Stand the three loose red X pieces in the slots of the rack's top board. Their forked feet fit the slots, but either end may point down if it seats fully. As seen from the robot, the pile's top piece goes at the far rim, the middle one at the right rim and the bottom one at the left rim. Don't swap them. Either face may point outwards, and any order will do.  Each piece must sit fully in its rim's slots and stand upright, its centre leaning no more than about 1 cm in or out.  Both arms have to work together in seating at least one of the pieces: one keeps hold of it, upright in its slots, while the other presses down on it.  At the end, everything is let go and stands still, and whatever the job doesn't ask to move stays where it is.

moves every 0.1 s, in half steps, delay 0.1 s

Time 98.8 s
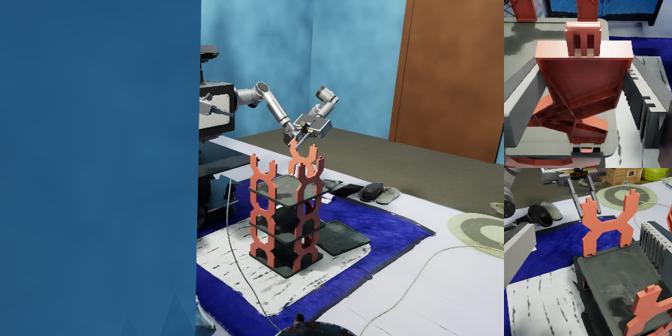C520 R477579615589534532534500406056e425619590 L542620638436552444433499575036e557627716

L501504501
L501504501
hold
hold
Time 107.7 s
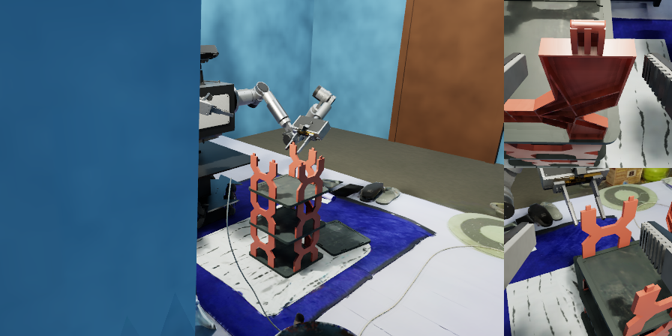C520 R477579615588534532534500406056e425619590 L541624639440560447433499574064e558626716

L527434524
L535416530
L521448516
L504486504
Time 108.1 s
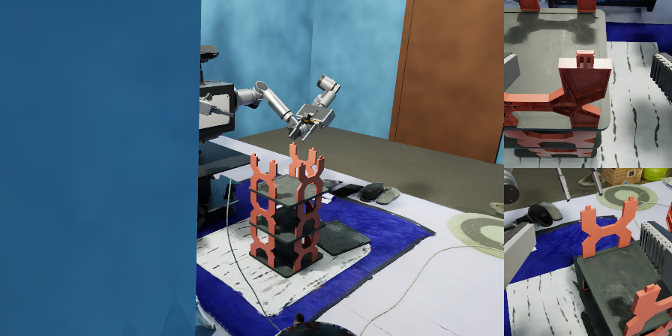C520 R477579615588534532534500406056e425619590 L546613643440560447433498574070e563619715

hold
hold
hold
hold
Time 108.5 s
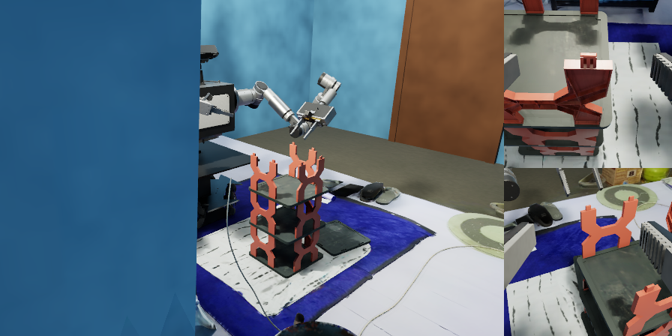C520 R477579615588534532534500406056e425619590 L548610644441560446432499574070e564617716

hold
hold
hold
hold
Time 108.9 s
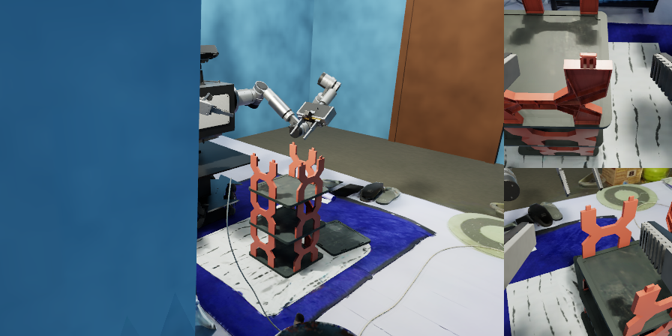C520 R477579615588534532534500406056e425619590 L548610644441560446432499574070e564617716

hold
hold
hold
hold
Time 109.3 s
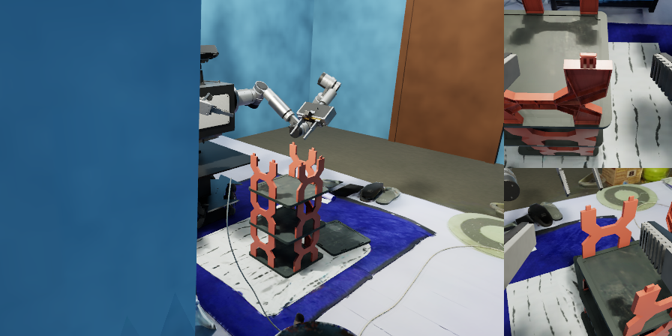C520 R477579615588534532534500406056e425619590 L548610644441560446432499574070e564617716

done
